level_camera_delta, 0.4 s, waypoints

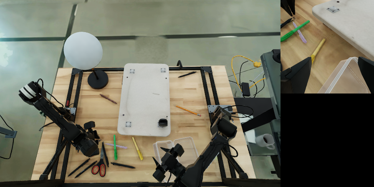R 78 877 95, -62 51 59, 67 -5 74, 57. L -259 995 188, 31 94 10, 26 2 -97, 12. Camera 1023, -1 90 44, 100 1 0

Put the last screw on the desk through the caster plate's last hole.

R500500500500500500501 L499515500500501500499
